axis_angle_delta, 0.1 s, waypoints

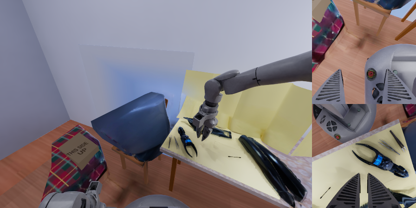R 420 -249 96, 9 -3 -100, 80 60 6, 20. L 169 283 -166, 32 0 -95, 0 -100 0, 119. Base. Camera -118 24 627, 87 -1 -50, 0 -100 1

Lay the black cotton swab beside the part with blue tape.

right position: -0.3 -1.6 0.0; rotation: 0.13 0.03 -0.99 3.8; gripper: 2.1
left position: 0.0 0.0 0.0; rotation: -0.23 -0.97 0.04 0.2
base: 0.0 0.0 0.0
